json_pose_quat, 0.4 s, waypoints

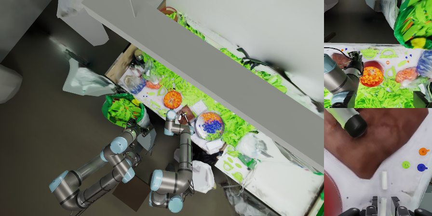R 540 170 14, -1 -1 -100, -93 -35 1, 24. L 376 302 433, 48 -2 -88, 2 100 -1, 88. Camera 454 199 1499, 7 5 -100, 57 -82 0
{"right": {"position": [0.540, 0.170, 0.014], "rotation": [0.005, 0.823, -0.568, 0.000], "gripper": 0.024}, "left": {"position": [0.376, 0.302, 0.433], "rotation": [0.246, 0.010, 0.969, -0.009], "gripper": 0.088}}

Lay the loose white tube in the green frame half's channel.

{"right": {"position": [0.540, 0.170, 0.013], "gripper": 0.000}}
